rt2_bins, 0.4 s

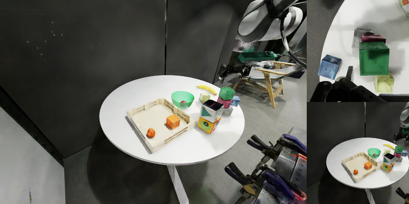R 503 -174 197, 1 0 -100, 57 82 0, 88. Camera 277 484 476, 69 -45 -57, -57 -82 -4

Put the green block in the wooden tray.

0 128 128 128 128 128 128 0
